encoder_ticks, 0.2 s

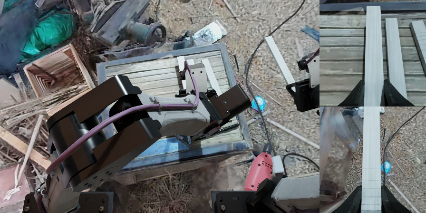R joints -38 90 40 -15 -31 -47, 301 -357 64, 61 18 -77, 27 -96 -1, 20. L joints -61 120 69 -20 -43 -62, 301 -76 34, 71 13 -69, 16 -99 -2, 20. Camera 2 -2 698, 36 1 -93, -1 -100 -1
1614,3067,2504,1872,1694,1517,20,1356,3413,2830,1817,1556,1340,20

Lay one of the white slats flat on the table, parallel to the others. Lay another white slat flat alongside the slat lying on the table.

1614,3067,2504,1872,1694,1517,0,1356,3415,2828,1821,1555,1340,0
